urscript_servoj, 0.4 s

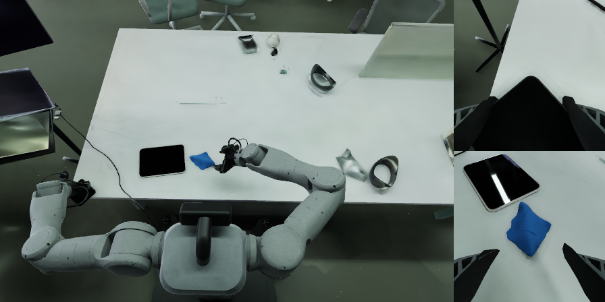R joints -10 -47 -21 -94 70 18 10, 466 -5 98, 29 63 -72, 91 -42 0, 82. L joints 103 -17 -79 -59 -69 30 -19, 340 656 15, 46 10 -88, 22 -98 0, 82. Camera -97 -49 1252, 47 0 -88, 3 -100 1
servoj([-0.1780, -0.8140, -0.3669, -1.6418, 1.2221, 0.3196, 0.1794]) # right
rq_move(2) # right
servoj([1.8020, -0.2902, -1.3788, -1.0235, -1.2102, 0.5227, -0.3361]) # left
rq_move(0) # left

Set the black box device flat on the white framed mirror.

rq_move(0) # right
servoj([2.4428, -0.1744, -1.8663, -1.2961, -1.3243, 0.4029, -0.1332]) # left
